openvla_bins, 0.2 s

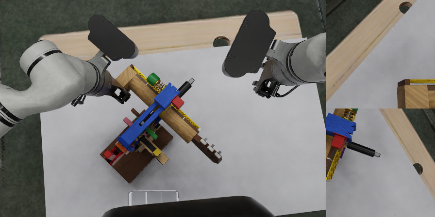R 191 -63 700, -3 0 100, 40 -92 1, 30. L -99 -47 826, 18 2 98, 72 68 -14, 26. Camera 1018, 0 -19 -98

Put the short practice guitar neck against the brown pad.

128 128 128 128 128 128 123 125 132 127 128 128 128 0
